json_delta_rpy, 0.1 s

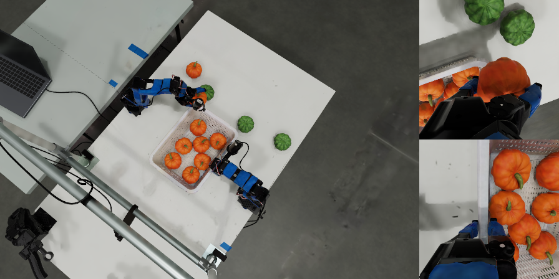R -12 -131 101, -1 21 -98, -6 98 21, 15. L 138 99 150, 17 -30 -94, 95 -19 23, 71. Camera -167 -240 1282, 19 16 -97, 64 -77 0

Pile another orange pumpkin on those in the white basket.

{"right": {"grip": 0.00}, "left": {"position": {"x": -24.6, "y": -11.6, "z": -2.8}, "rotation": {"roll": 0.4, "pitch": 0.8, "yaw": -4.3}, "grip": 0.27}}
